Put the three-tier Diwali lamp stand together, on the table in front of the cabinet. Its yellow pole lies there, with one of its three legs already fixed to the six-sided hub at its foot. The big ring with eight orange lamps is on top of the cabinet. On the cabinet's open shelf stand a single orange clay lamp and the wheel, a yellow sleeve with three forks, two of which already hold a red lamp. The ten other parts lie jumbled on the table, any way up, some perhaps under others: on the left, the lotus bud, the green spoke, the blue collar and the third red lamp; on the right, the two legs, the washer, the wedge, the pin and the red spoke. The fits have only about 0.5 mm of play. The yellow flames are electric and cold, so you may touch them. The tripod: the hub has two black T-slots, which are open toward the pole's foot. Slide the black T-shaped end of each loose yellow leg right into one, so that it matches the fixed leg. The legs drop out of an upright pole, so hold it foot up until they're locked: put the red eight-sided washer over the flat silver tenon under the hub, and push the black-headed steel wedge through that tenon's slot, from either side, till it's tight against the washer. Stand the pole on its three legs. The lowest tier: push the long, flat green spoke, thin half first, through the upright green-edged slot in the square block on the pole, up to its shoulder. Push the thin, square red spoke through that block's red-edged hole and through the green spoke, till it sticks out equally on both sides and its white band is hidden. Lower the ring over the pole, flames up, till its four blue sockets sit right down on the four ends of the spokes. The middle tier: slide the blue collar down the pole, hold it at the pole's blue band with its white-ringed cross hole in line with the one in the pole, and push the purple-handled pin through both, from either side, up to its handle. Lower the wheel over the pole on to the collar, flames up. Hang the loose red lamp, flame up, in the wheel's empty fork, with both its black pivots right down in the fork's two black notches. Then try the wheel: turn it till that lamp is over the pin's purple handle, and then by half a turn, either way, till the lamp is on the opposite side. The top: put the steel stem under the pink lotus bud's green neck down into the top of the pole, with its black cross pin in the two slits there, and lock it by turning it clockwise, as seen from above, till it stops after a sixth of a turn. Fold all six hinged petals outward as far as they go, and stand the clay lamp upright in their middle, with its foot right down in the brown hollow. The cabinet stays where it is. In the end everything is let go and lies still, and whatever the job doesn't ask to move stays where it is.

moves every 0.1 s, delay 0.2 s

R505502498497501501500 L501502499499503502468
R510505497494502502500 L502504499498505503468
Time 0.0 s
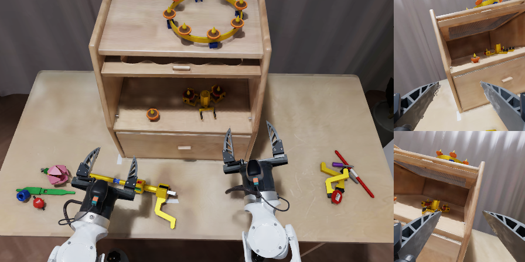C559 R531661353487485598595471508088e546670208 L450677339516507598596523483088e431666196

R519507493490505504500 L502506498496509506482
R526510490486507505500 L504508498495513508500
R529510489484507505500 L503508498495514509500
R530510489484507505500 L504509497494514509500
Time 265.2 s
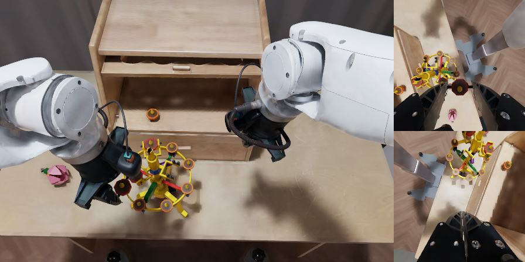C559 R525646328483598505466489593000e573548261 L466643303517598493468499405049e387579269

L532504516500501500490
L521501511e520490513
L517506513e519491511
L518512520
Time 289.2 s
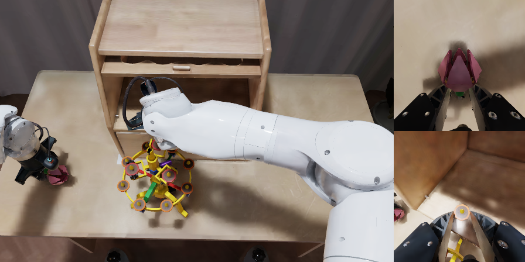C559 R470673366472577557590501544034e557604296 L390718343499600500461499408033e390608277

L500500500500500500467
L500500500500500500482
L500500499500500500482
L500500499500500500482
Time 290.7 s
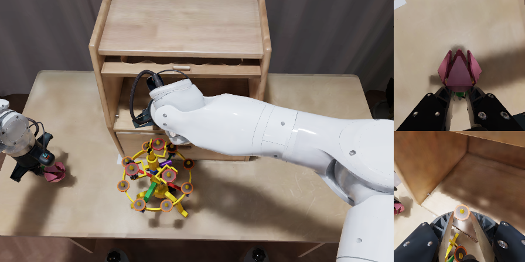C559 R476665363468578554587501550034e566600293 L392710342502600499462500407019e387604274

R531468470501486500490e544492469 L537458496499494484490
R527473473501489500490e536494471 L532464496499495486490
R521478477501491501490 L527470497499497488490
R519481478501491500490 L525473496499497489490e493501490
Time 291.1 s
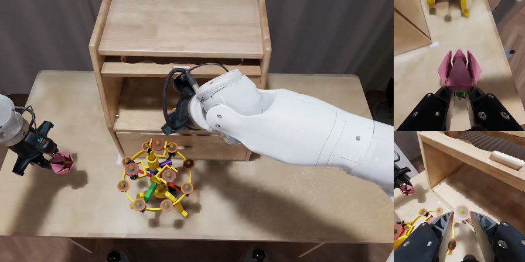C559 R489652352458578547575501566034e584595283 L406694340524597497470505405019e383599269

R512488487500495500490 L515483499500498494490e495502493
R512488487500494500490 L516484497499498493490
R518486481500491500490e518490475 L522478494498496490490
R523482480501492501490e520489470 L525473495499496489490
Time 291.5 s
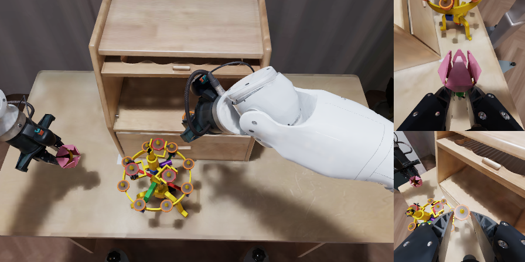C559 R496646344453577542568501574034e593593274 L414685338536593497475507403019e380599266

R515490488501496500490 L516483497500498494490
R516491489500495499490 L516483496500498494490
R521487483500492499490 L522477494499497490490
R526482484501492500490 L526473493499496489490
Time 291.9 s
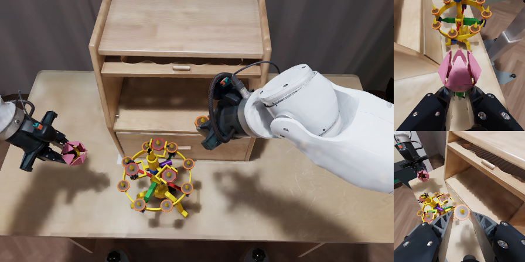C559 R503641338448577538560501580034e600591264 L422677336547588497480507402019e379598263

R514489490500495501490 L515484496499498494490
R515489492500496501490e506493484 L516484496500498493490
R521486488500493500490e508494479 L523478494499496490490
R528484489501493499490 L527474493499496489490
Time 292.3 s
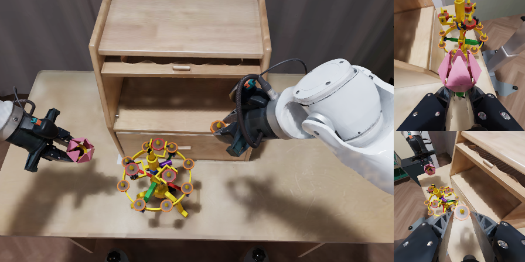C559 R511636332444577532551501586034e604592256 L431669333558581498486508401019e377598259

R516490494500496500490 L517483497500498494490
R509493497500498501490 L516484497500498494490
R510495496500497500490 L523478496499497490490
R512494496500498500490 L528475494499497489490
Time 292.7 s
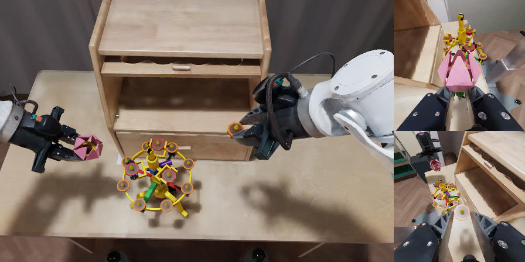C559 R519631328442576527543501590034e607591249 L439661330567574499491507401019e375598256

R507496498 L517485497500498494490
R502498500 L517486497500498494490
L524479497499496491490
Re499493498 L528476495499497490490
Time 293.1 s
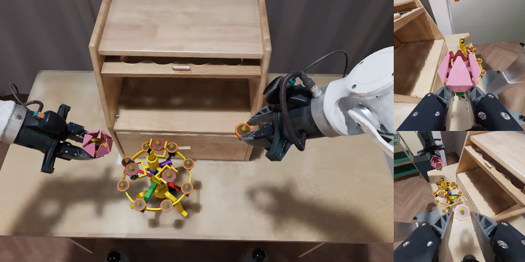C559 R522629326441576526541501591034e607591247 L448654329576565501496507400019e374598254

Re499493498 L517486497500499494490
R502500501 L517487497499498494490
L525481497498496491490
L529477496499497490490
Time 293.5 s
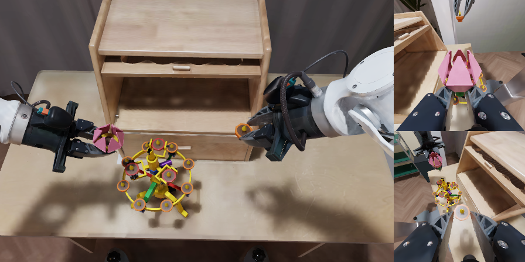C559 R522629326441576526541501591034e607590246 L457647327583556504501505400019e374598253

L517486497500499494490
L516488498499498495490
L520485499499497493490
L520486497499498493490e500507501
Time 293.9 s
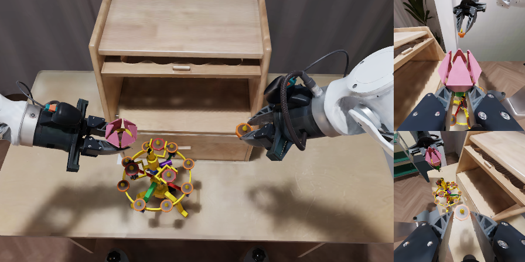C559 R522629326441577526541501591034e607590246 L466640326588547506505503400019e373598252

L516488498499499495490e500507502
Re499493498 L512489499500499496490
Re499492498 L511493500500499496490
L510497500500499496490
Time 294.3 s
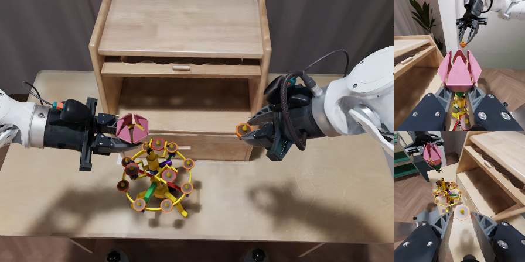C559 R522629326441576526541501591034e607589246 L473635325591539508509501400019e373600253

L509498500500499497490
L509498499499499497490
L508497499
L504501500
